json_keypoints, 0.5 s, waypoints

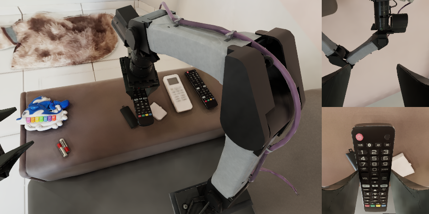R 339 -99 69, 15 2 -99, -4 -100 -3, 46. L 238 171 197, 34 -92 -18, 93 31 19, 72. Camera 55 1 586, 38 -26 -89, -29 -95 16
{"right": {"points": [321.8, -101.5, 187.3, 340.7, -66.2, 69.6, 338.2, -131.7, 67.8]}, "left": {"points": [197.0, 282.0, 218.4, 280.7, 185.4, 205.6, 195.3, 157.2, 188.1]}}

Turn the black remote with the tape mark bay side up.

{"right": {"points": [298.0, -59.5, 249.7, 304.7, 8.3, 150.4, 320.2, -4.3, 145.0]}, "left": {"points": [197.0, 282.0, 218.5, 280.7, 185.4, 205.6, 195.4, 157.2, 188.2]}}
